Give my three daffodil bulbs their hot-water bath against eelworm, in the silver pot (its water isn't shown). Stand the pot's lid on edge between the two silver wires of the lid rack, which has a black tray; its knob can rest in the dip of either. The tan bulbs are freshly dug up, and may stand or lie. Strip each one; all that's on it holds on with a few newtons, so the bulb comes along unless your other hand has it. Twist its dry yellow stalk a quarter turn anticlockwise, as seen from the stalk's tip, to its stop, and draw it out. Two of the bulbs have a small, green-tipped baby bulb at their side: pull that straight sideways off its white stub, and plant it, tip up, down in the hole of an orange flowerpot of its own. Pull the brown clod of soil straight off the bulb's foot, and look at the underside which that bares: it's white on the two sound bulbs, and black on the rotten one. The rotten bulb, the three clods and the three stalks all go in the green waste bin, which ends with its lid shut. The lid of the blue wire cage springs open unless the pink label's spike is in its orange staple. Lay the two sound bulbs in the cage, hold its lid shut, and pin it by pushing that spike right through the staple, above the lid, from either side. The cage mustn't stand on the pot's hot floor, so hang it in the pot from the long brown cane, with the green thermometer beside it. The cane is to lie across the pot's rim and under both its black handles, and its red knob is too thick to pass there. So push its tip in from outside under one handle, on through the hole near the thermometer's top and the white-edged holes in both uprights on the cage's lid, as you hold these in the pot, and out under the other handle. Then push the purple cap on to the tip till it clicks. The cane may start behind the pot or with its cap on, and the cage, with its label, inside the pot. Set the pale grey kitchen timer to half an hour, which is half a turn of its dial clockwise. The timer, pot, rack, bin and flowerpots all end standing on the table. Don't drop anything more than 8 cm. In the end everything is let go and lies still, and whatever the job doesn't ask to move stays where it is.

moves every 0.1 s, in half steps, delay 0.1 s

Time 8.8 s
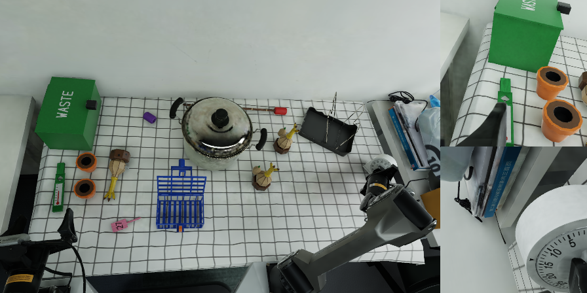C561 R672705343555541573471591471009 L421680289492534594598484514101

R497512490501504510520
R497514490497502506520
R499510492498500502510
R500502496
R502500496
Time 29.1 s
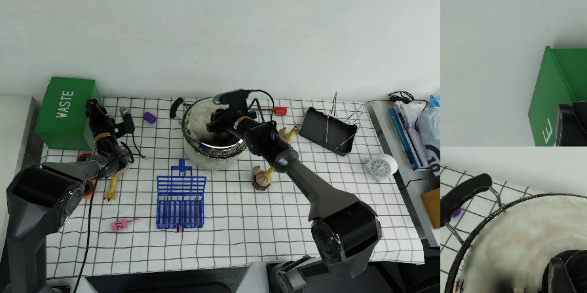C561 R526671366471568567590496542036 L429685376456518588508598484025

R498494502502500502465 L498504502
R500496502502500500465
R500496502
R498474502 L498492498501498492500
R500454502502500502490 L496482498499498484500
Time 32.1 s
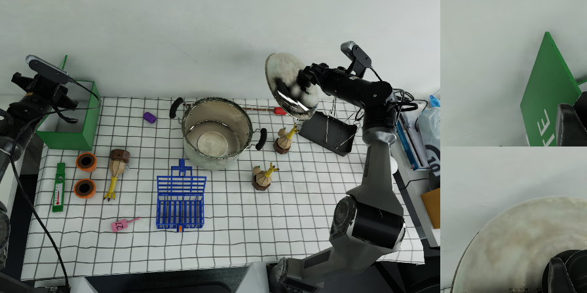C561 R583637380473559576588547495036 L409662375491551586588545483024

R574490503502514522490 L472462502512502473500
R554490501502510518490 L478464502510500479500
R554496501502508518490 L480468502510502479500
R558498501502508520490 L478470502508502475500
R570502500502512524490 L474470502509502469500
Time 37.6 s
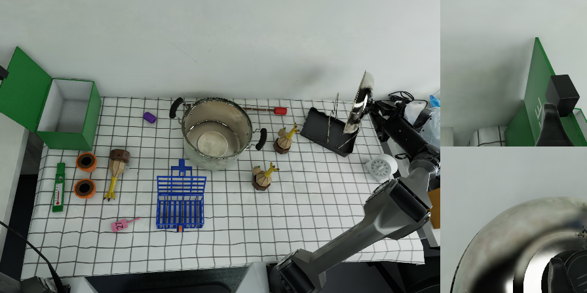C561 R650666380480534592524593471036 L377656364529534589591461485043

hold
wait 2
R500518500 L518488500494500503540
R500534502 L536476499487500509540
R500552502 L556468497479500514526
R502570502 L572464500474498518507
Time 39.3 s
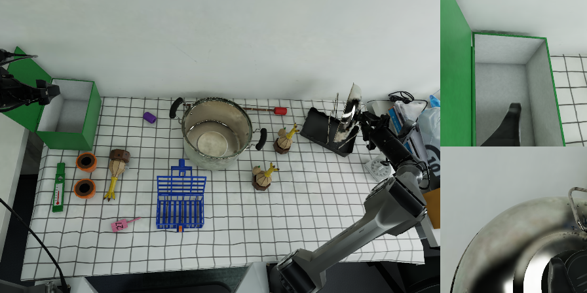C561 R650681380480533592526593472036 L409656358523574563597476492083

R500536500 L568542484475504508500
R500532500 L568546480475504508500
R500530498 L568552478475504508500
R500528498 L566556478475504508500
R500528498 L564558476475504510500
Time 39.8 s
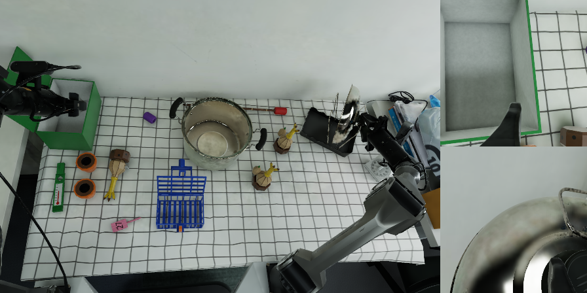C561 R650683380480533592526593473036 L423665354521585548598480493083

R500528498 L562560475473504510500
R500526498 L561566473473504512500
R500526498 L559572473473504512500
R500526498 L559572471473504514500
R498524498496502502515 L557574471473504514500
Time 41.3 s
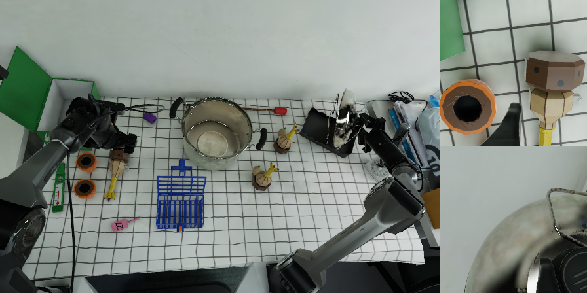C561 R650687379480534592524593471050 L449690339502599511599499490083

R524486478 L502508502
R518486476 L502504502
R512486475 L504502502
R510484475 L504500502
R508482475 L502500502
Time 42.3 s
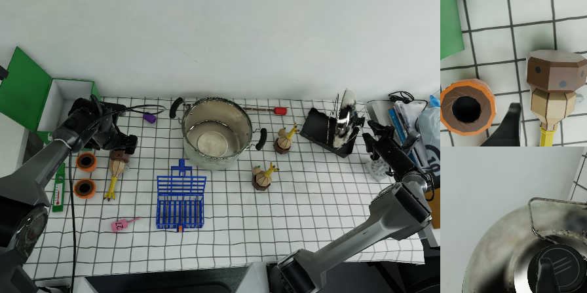C561 R655686373480534592523593470050 L449691339501599510600500490083

R501480484
R499482490
R499484492
R499484492
R499484494
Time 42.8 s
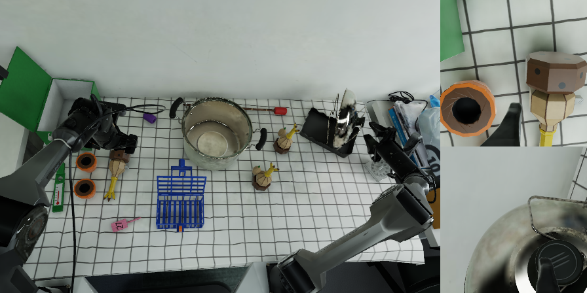C561 R656685371480534592523593470050 L449691339502599510600499490083

R501486494
R500492496
hold
hold
hold
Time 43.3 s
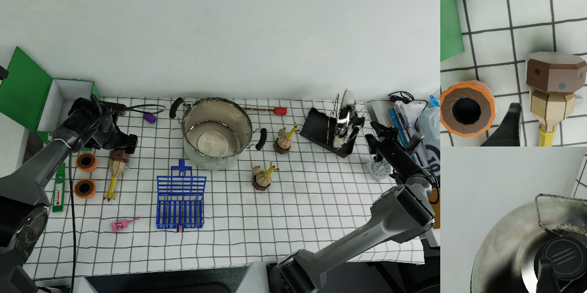C561 R656683370480534592524593471050 L449691339502599510600499490083

hold
L500510502500500500494
L500520504500500500494
L497538508
L495554508
L491566507
L491568507
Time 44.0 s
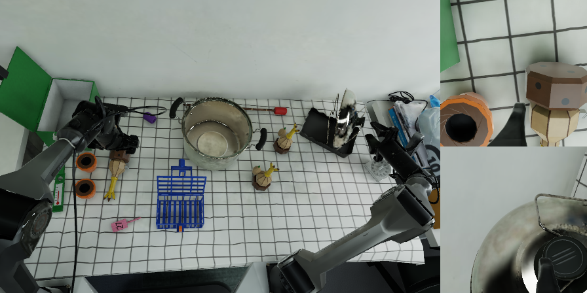C561 R656683370480534592524593471050 L449697341502599512600499490078

L491566507
L489562507
L490554505
L490544503
L492532501
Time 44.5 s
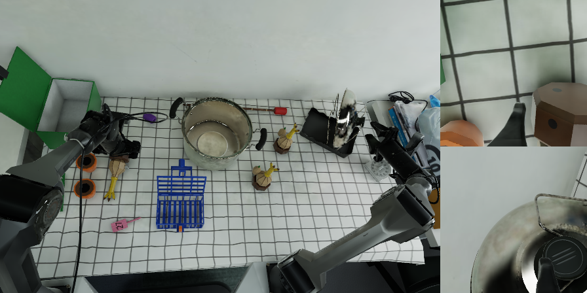C561 R656683370480534592524593471050 L449709343502599511600499490078

L492524497
L490516495
L491510493
L491508493
L491506493
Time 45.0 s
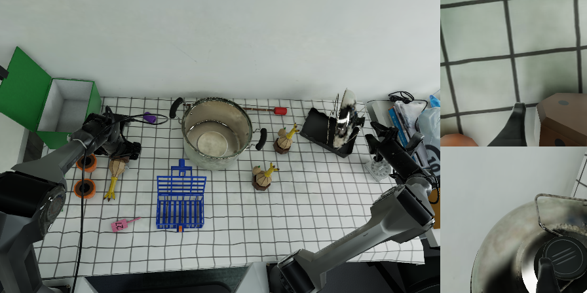C561 R656683370480534592524593471050 L449712344502599512600499490078

L491506493498500502460
L495506493498500502460
L496502496498500502460
L498502498498500502460
L498502498498500502460
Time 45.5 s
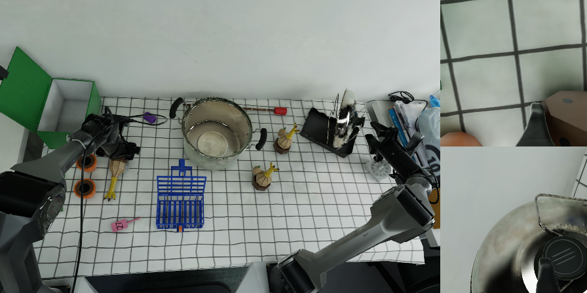C561 R656683370480534592524593471050 L448712344501599511600500490058

L498502498498500502460
R490476505501498492526 L498482498
R479454510501496484526 L498464498
R456422516502492476512 L502436504504502500490
R440404521505490470500 L509408515512506501490
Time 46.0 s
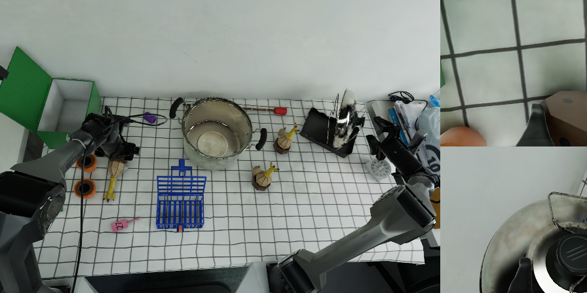C561 R654678370480534592528592472075 L447711342500600509599501490058

R416404525504486472500 L517392534526512500490
R404410524506484476500 L526390548536520501490
R406434520504484482500 L528402549538522503490
R414454517501484488500 L528414547538522503490
R420466515501484490500 L526418544536520503490
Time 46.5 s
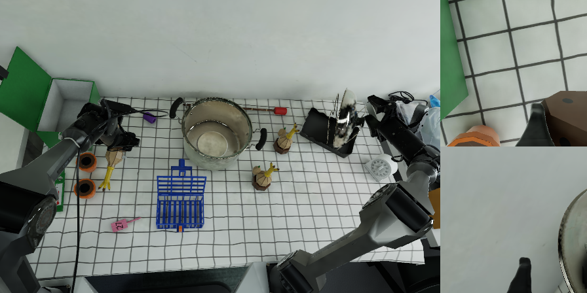C561 R637658375475533591546587481075 L449697348499598521598505482058

R443480513501490494500 L521432536530514501490
R441484509500488496500 L521430534530514501490
R431484510500486498500 L521422536532516501490
R419480509500484498500 L523416536534518501490
R431484508500486500500 L519428530530514501490
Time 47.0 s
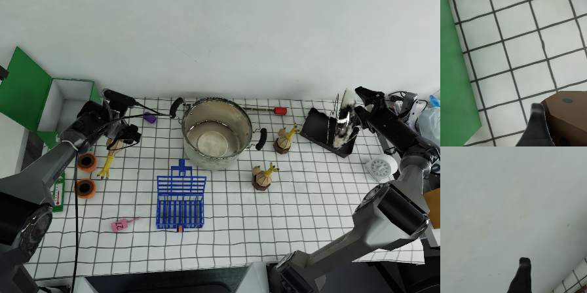C561 R624652376468533589551585486075 L450689353498593536596512473058

R429488506500484500500 L519424530530514501490
R421490505498482502500 L517420530532516503490
R411490502498480502500 L517414530536518505490
R429492504498484500500 L516426525530514503490
R428494500498482500500 L514426521530514503490
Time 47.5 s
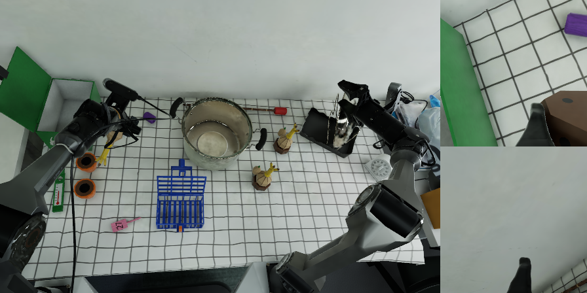C561 R608649377457533584552585493075 L451679359499587550592520467058

R422496499498482502500 L510424519530516505490
R412498496498480504500 L510416521534518507490
R430498498498484502500 L510426519528514504490
R428500496498482502500 L507428517528514504490
R420500493498480502500 L501426516530516507490
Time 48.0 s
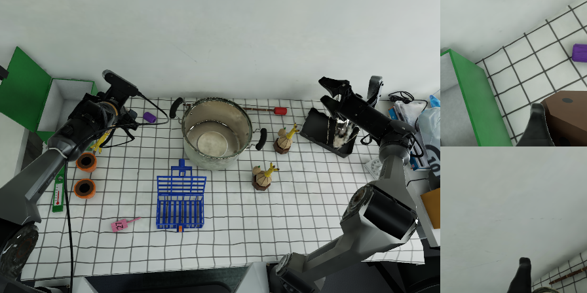C561 R592647377447534578552585499075 L451670362499579562588530462058

R411502490496478502500 L496420518533516509490
R428502494496482502500 L499428516530512507490
R429504490496482502500 L493432513529512509490
R423506487496480502500 L489432511529514511490
R413508484496478504500 L485430513531516513490
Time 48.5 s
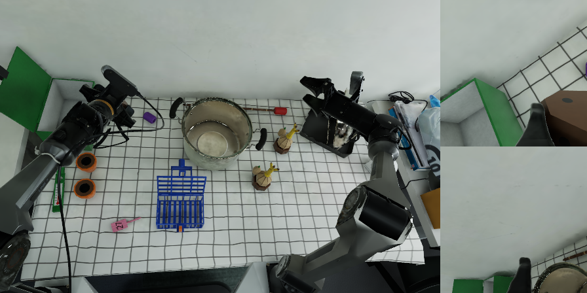C561 R579647375438534570551586503075 L450664364499571571582541459058

R431506488496482502500 L491436511525512510490
R431506486496482502500 L489440509525512512490
R423508481496480502500 L485442507527514514490
R414510476494476501500 L479442508529516517490
R431508482496480502500 L487446507525514512490
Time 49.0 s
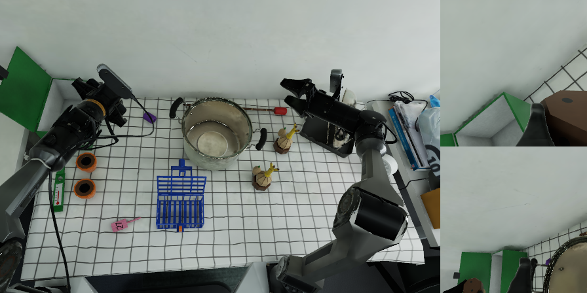C561 R564648372428535560549587508075 L446658366498562578573554458058

R432508480496482500500 L489452507523514512490
R426512477494480499500 L488456505523516514490
R416514473494478499500 L484458505524518518490
R434512478496482500500 L490458503521514514490
R436512476496482500500 L494462501521516514490
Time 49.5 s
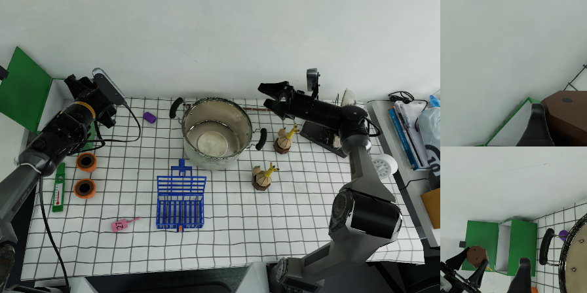C561 R548649367420537548548587512075 L441657367499555583561566457058

R430514472496480500500 L494466501521518516490
R421516467494476499500 L492470501521520518490
R436512472496480500500 L498468502519516514490
R436514470496480500500 L504470498517518512490
R431518468494480497500 L506472497519522514490
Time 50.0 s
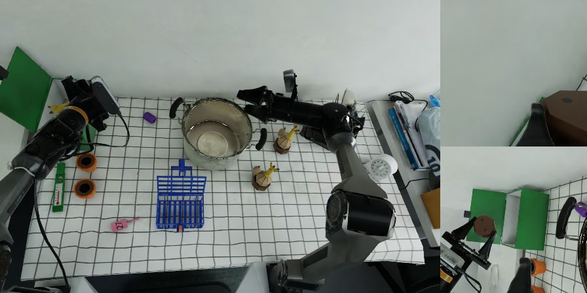C561 R535651361415538535546587517075 L438658367501551586548575455058

R421522465494478497500 L506476497519524516490
R436520472496482498500 L508472499517520512490
R440522473494482497500 L512474497515520509490
R434526470494480497500 L519478494515524509490
R427532465494478497500 L521484492515526511490
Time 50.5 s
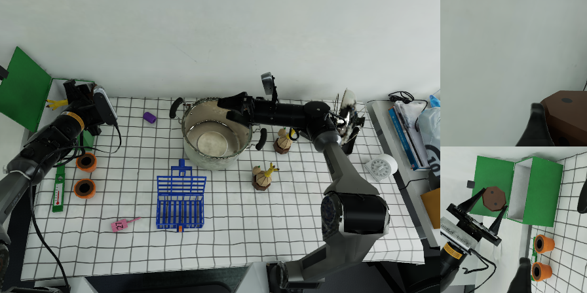C561 R521653354411540521544587522075 L439661366508547588531583453058

R440528475494484497500 L519480494513520507490
R442532473494484497500 L521480494513522507490
R436536470492482495500 L525484490515524507490
R429542468492480495500 L529490487515528509490
R444536477494486495500 L525486490513522507490
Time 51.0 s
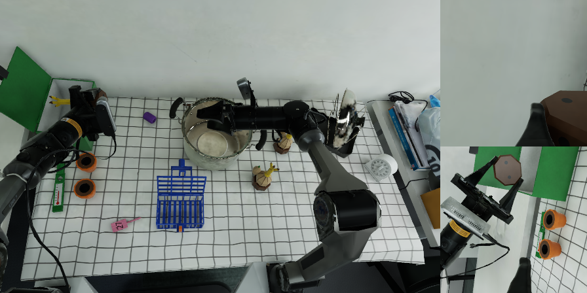C561 R507657345409541506541588525075 L442663364518544588516587453058

R444534477494486497500 L527486490512522505490
R438534474494486497500 L529490489512526505490
R428538472492484497500 L534496483511530507490
R442530479494488497500 L529492487512522505490
R444532479492490499500 L531492485512524505490
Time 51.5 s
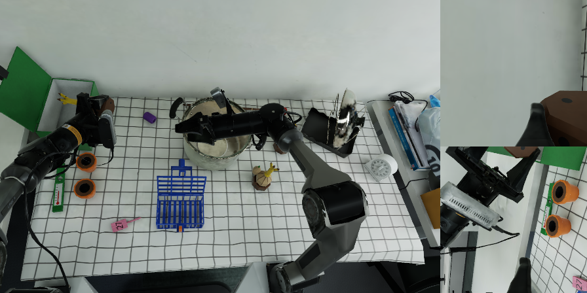C561 R496662338410542494540588526075 L446665361529543586505589454058

R438534474490488499500 L534494481512526505490
R430540472488486499500 L538496477512530503490
R444530479492490499500 L530492483510522501490
R448528479490494501500 L536496475510528503490
R446528477488494501500 L545500464512536505490
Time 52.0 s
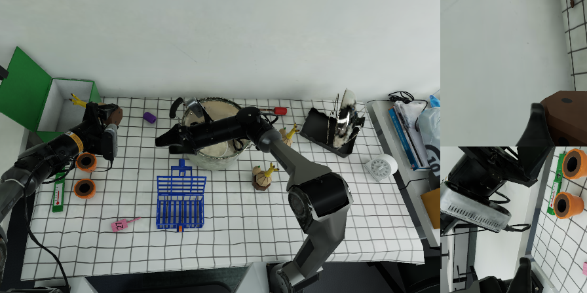C561 R485668330412543481538589525075 L453668356541541581492590458058

R459524488492496501500 L555504449514546505490
R472516498 L558506439514550505490
R486510505 L556504433514550503490
R489506509 L554502429514550503490
R491506509 L549502422514548501490
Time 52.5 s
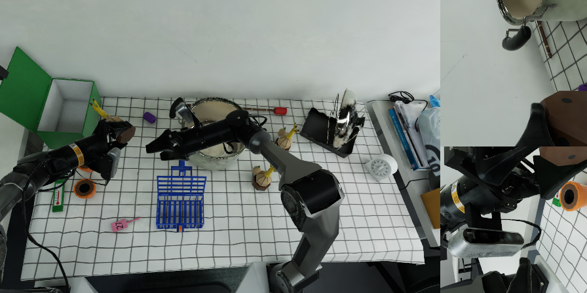C561 R481670327412542477537590523075 L462673345561540568476591467058

R491506509 L543502421514546499490
R493506507 L531496443510534497490
R495504506 L524492450510530497490
R496502502 L518492453508526497490
L516492453508524497490
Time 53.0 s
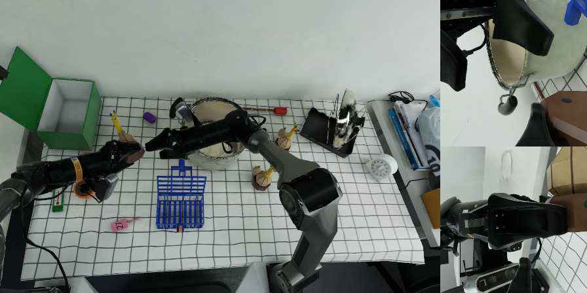C561 R480671329412542478537590522075 L469675331576539551467592480058

L516492459506520497490
L513488471507516495490
L510486477507512495490
L510484479507510495490
L510486481505510494490
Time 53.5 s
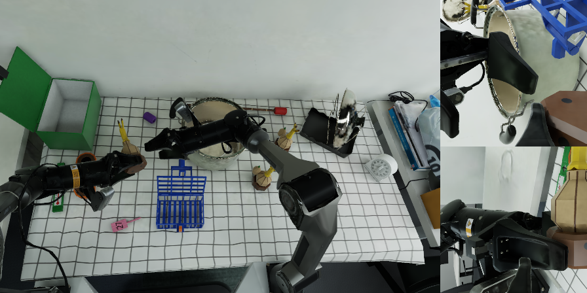C561 R480671329412542478537590522075 L471677324582538543464592486058

L508484481505510494490
L508482483505510494490
L508484481505510494490
L507484487505506494490
L507482493505504494490
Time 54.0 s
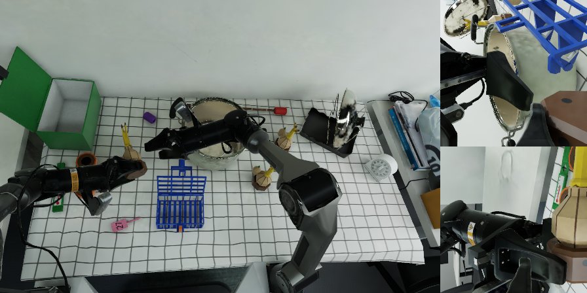C561 R480671329412542478537590522075 L472677320584538537463592488058

L506482499505502494490
L506480499505502494490
L506480499505502494490
L504480500505502494490
L504482500505500494490
L502486502
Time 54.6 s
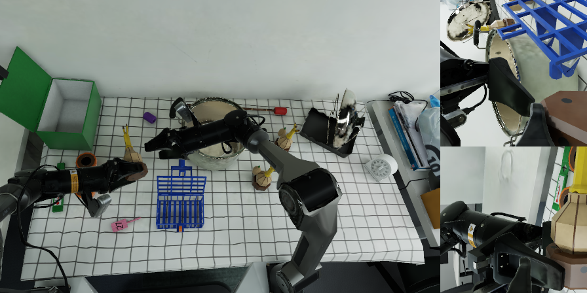C561 R480671329412542478537590522075 L472677319585537536464593489058

L502490504
L500494504
L500498502
hold
hold
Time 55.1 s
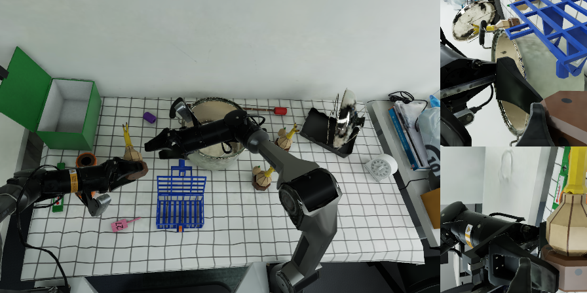C561 R480671329412542478537590522075 L473675320586535537466593491058

hold
hold
R490506499
R480510496
R462518493498500500500
R451522492496500500500
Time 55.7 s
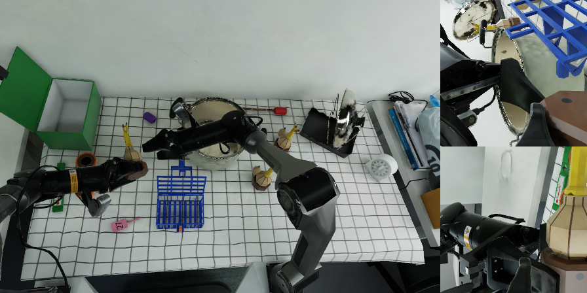C561 R478672328412542478537590522075 L473675319586535538466593490058

R445524491
R445524491496500502500
R453520492
R458518494496502502500
R472512498
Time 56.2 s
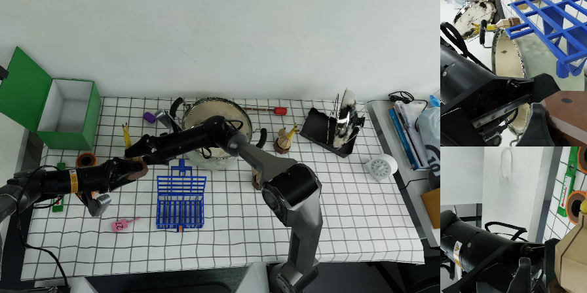C561 R467678326412541476537591520075 L473675319586535538466593490058

R480508498
R490502501
R496500502
hold
hold
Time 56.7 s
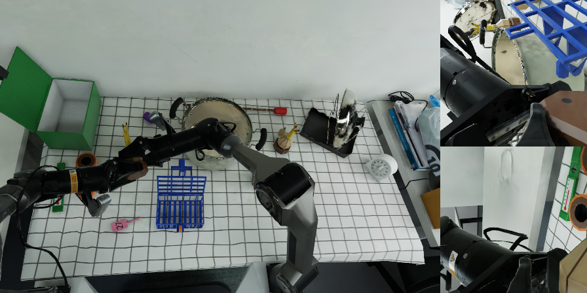C561 R463679325412541477537591519075 L473675319586535538466593490058

R500500500500500500460
R500500500500500500460
R500500500500500500460
R500496498498498500460
R500496498498498500460
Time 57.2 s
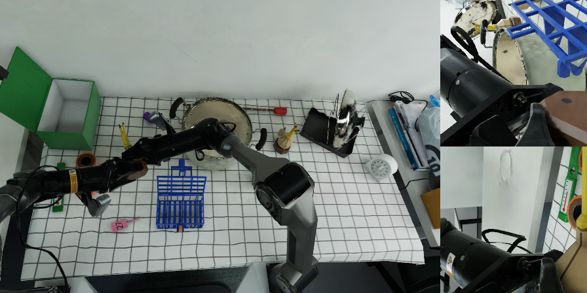C561 R463680326412541477537591519047 L473675319586535538466594491058

R500496498500498500460
R500496496 L505502490
R500498496 L508504481498502500490
R500498498 L511508467496500500490
L514510457494502499490
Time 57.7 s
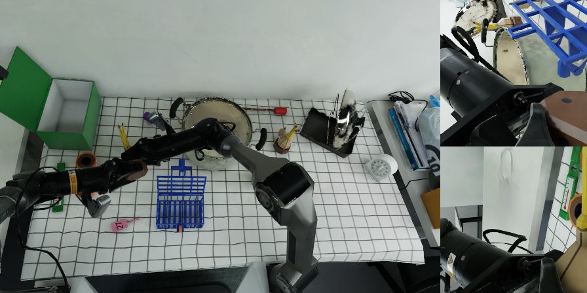C561 R463680325412541476537591519047 L472675319585535539466594490058

R501498506 L513510461494504499490
R501496512 L518510457494506499490
R503498516500506500490 L520510454496508500490
R503498516500508500490 L522510452496508500490
R503498516502506500490 L522512452496510502490
